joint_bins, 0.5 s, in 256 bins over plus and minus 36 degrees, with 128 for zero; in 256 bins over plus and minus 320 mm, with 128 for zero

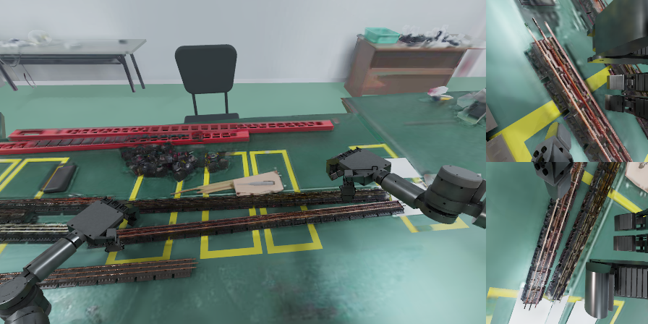R joints -62 52 -145 95 149 25 66, 590 -334 126, 0 1 -100, -99 16 0, 79, tips -59 -48 147, -82 -138 145, -58 -157 143, -6 -90 64. L joints -81 -98 -136 93 -85 -66 -70, 475 402 25, -5 0 -100, 100 8 -5, 69, tips -60 74 136, -71 150 129, -50 177 130, -11 105 32. Torso joints 16. Base. Camera 57 1 696, 75 0 -66, 0 -100 0

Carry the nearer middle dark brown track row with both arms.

129 127 126 128 126 129 131 166 128 128 128 128 128 128 128 128 128 128 128 128 128 127 130 120 122 131 138 56 129 134 123 130 124 127 134 114 125 128 128 128 128 128 128 128
